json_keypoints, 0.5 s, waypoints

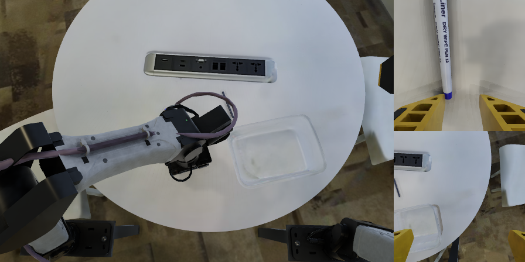R 276 -348 310, 46 3 -89, 2 -100 -2, 94. L 185 35 21, 1 -2 -100, 30 -95 2, 33. Camera 40 9 710, 31 1 -95, 2 -100 0
{"right": {"points": [220.9, -350.8, 416.9, 274.7, -290.7, 311.3, 277.3, -404.7, 309.3]}, "left": {"points": [184.0, 36.6, 140.5, 192.8, 9.5, 21.0, 176.8, 59.7, 20.1]}}

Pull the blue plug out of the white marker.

{"right": {"points": [220.9, -350.8, 416.9, 274.7, -290.7, 311.4, 277.3, -404.7, 309.4]}, "left": {"points": [180.1, 44.2, 131.6, 186.0, 21.8, 11.0, 170.1, 71.7, 12.3]}}
